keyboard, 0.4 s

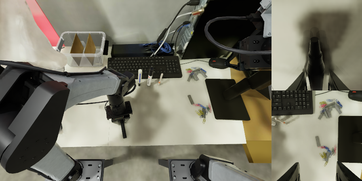R 276 257 223, -1 89 46, 100 0 2, 44. L -60 558 136, 8 94 -33, 97 0 24, 28. Camera 572, 0 88 47, 100 0 0

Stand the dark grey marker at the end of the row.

L> r1 x18
